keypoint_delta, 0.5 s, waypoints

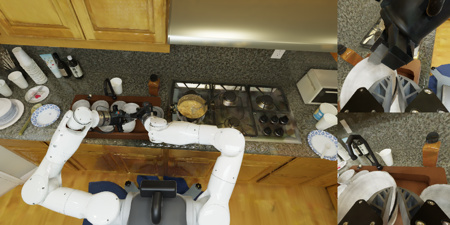R -155 877 623, -41 50 76, 91 29 31, 4. L -183 879 558, 63 64 43, 31 31 -90, 7. Camera 1113, 2 83 56, 100 -2 0

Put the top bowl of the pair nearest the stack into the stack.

R514502504504501502496499499 L470474477514491496496479528
